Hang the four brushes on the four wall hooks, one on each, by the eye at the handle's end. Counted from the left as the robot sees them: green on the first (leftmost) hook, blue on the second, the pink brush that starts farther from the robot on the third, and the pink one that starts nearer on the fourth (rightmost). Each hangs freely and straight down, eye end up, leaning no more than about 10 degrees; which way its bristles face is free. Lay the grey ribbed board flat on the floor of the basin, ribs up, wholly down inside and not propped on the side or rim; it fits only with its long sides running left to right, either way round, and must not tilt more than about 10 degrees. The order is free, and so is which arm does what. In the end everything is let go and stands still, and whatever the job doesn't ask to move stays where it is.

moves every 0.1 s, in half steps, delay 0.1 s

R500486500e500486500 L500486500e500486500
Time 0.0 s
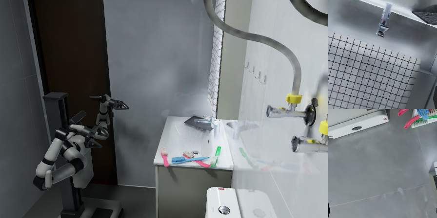C520 R414664568590541486527474593089e330709537 L430657691594532485504531595089e365711744

R500472500e500472500 L500472500e500472500
R502468502e500464500 L502464500e500462500
R510476496e500464498 L504468497e500464498
R504468497e494460499 L506470497e502464498
R500470498e490464502 L506474499e502470498
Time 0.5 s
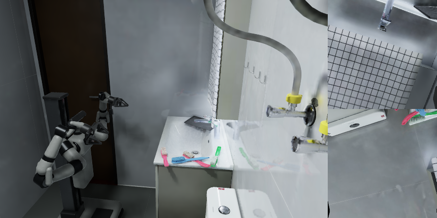C520 R413658568590541486526473593089e331704537 L429651691594531485505531595089e365706745

R500480498e488476502 L504482499e502480498
R500470500e488468502 L502472502e500472498
R502458498e494458499 L496452503e500460498
R500468498e490466502 L502470500e502470498
R500478498e488474502 L506484497e502478498
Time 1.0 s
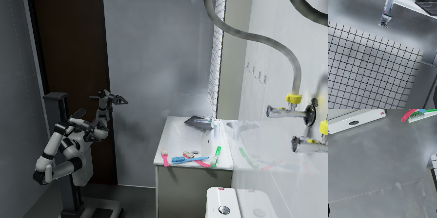C520 R414654568590541486526473593089e331700537 L429647691594531485505531595089e365701745

R500474498e488470502 L500470500e500474498
R499476496e490474502 L500476502e500478498
R500464498e492462501 L500464500e500466498
R500458498e492458499 L500458500e500460498
R500468500e490464502 L502470500e502470498
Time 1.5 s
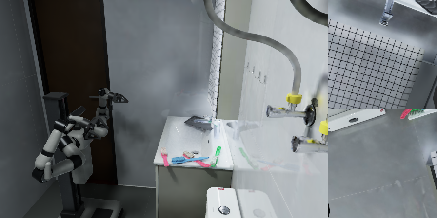C520 R414650568590541486527473593089e331696537 L429642691594531485505531595089e365697745

R500478498e488472502 L506484499e502480498
R500472498e488470502 L500472500e500474498
R498476498e488472502 L500478500e500478498
R498482498e486476502 L504486501e502484498
R498472500e486466502 L504474499e502472498
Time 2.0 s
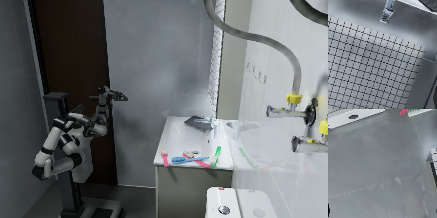C520 R414646568590541486527473592089e332692536 L430640691593532485504531595089e365693745

R500474500e492470501 L496464503e500472498
R502466500e494462499 L500464500e500464498
R502460498e496458499 L502460500e500460498
R500468498e494466499 L502470500e502468498
R500462498e490460502 L504468499e502464498
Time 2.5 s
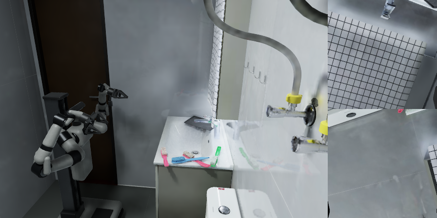C520 R414642568590541487526473593089e331687537 L429635691594531485504531595089e365689745

R500472498e492470501 L500474500e502474498
R500468498e488462502 L502470500e502468498
R500476498e484470502 L506480499e502476498
R498478498e484472502 L504482499e500478498
R498474500e486468502 L500470500e500474498
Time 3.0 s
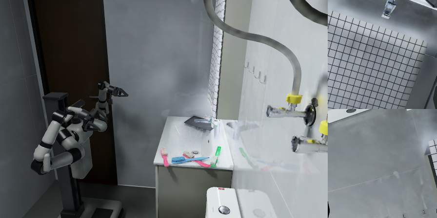C520 R414637568590541486527473592089e332683536 L430631691594532485504531595089e365684745

R500478500e486472502 L500476500e500478498
R500480502e488474502 L502480500e502480498
R500474502e490470502 L500472500e502474498
R500478502e490474502 L502478500e500478498
R500470500e486464502 L502470500e500470498
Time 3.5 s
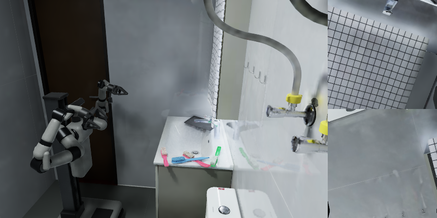C520 R414634568590541486527473593089e332680536 L429627691594531485505531595089e365681745

R500476498e482468503 L506482501e500476498
R498478498e482472503 L504480501e502480498
R498474500e484468502 L500470502e502474498
R500478500e484472502 L502476502e500478498
R500480500e486474502 L500478500e500480498
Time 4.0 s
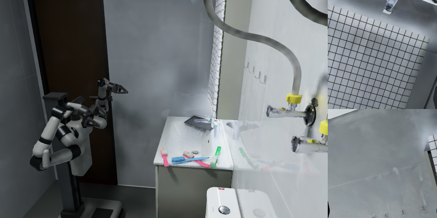C520 R414630567590541486527473592089e332677536 L430625691594532485504531595089e365678745

R500474502e488470502 L500472500e500474498
R500478502e488474502 L500476500e500478498
R500484500e486476502 L504486499e502484498
R498490498e480482503 L508498501e502492498
R498472500e486468502 L498468502e502474498
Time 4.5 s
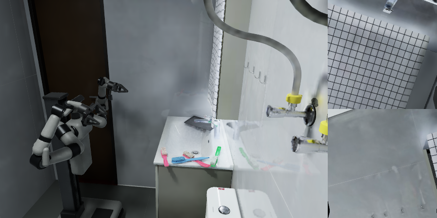C520 R414628568590541486527473592089e332674536 L430623690593533485504531595089e365676745

R500474500e492470501 L494462503e500474498
R500468500e488464502 L502468500e502468498
R500472500e490468502 L504476499e500472498
R500466498e492462501 L498460500e500466498
R500476498e488470502 L506482499e500478498
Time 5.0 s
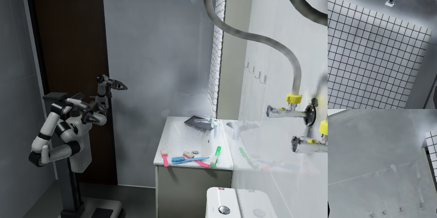C520 R414625568590541486526473593089e331670537 L429617691594531485505531595089e365672745

R500464498e490460502 L504470499e502466498
R500474500e492470501 L498470500e502474498
R500464498e492462501 L500462500e500466498
R500458498e494458499 L500458500e500460498
R500468500e492464501 L504472499e502470498
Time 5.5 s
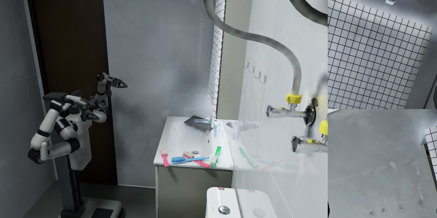C520 R414620568590541486527473593089e331666537 L429613691594531485505531595089e365667745

R500478500e490472502 L506484499e502478498
R500472498e490470502 L498470500e500474498
R500476498e490474502 L500476500e500478498
R498468500e486464502 L504472499e502470498
R498476500e482468503 L508484499e502476498
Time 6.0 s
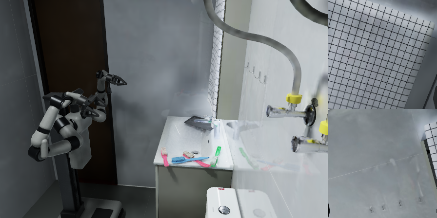C520 R414616568590541486527473592089e332662536 L429609691594531485505532595089e365663745

R500480498e484472502 L502480500e500480498
R500474500e484468502 L498468502e500474498
R500472498e490470502 L500468502e502472498
R500464498e494462499 L498460500e502466498
R500476498e490470502 L504480497e500476498
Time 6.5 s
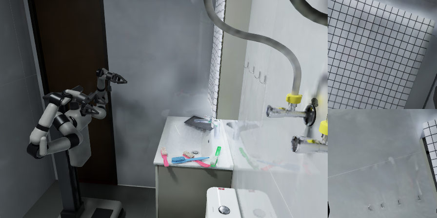C520 R414612568590541486526473593089e331658537 L429605691594531485505532595089e365659745

R498464498e490462502 L502468500e500466498
R500474500e492470501 L500472500e500474498
R500468500e490464502 L502470500e502470498
R500476498e486470502 L506482499e502476498
R498478498e486474502 L502480500e500480498
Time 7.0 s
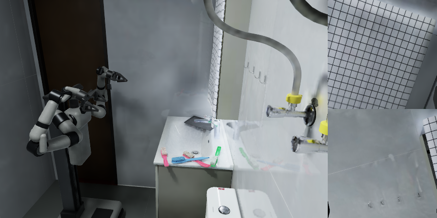C520 R414608568590541486527473592089e332654536 L430602691594532485504531595089e365656745

R498474500e486468502 L498470500e500474498
R500478500e488472502 L500476500e500478498
R500466502e490460502 L502464500e502466498
R500474502e490470502 L500472500e502474498
R500464500e492462501 L500464500e500466498
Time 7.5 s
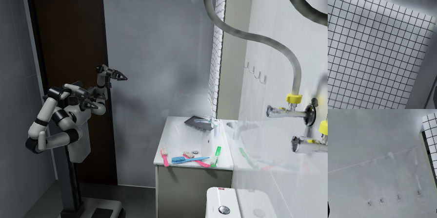C520 R413604568590541486527473592089e331650537 L430598691594532485504531595089e365652745

R500458498e494458499 L500458502e500460498
R500468498e492466501 L502470500e502468498
R498478500e490474502 L504482497e502478498
R498474500e490470502 L500472500e500474498
R500476498e490474502 L500478500e500478498
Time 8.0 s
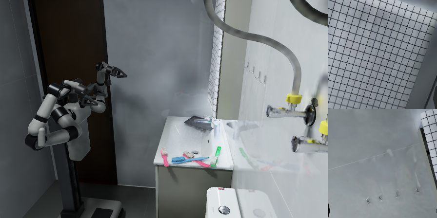C520 R414600568590541486527473592089e331645537 L430594691594532485504531595089e365647745

R500464500e492462501 L500464500e502466498
R500458500e494456499 L500458500e502460498
R500470500e490464502 L502468500e500468498
R498478500e488472502 L504482499e500478498
R498472500e488468502 L502474500e500474498
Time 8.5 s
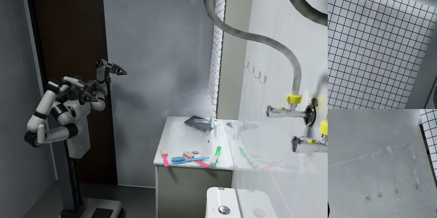C520 R414595568590541486527473592089e331641536 L429588691594531485505531595089e365642745

R498476500e488472502 L502478500e500478498
R500466500e490462502 L502466500e500466498
R500474500e492472501 L500472500e502474498
R500468500e490464502 L504470499e502470498
R498474498e486470502 L506482499e502476498
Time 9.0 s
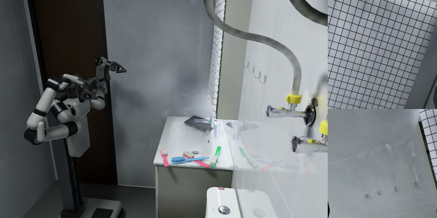C520 R414591568590541486527473592089e332637536 L429584691594531485505531595089e365639745

R498478498e486472502 L502480500e500480498
R500474500e486468502 L498470502e500474498
R500478500e486472502 L500476502e500478498
R498466502e490462502 L500464500e502466498
R500474500e490470502 L502474500e502474498
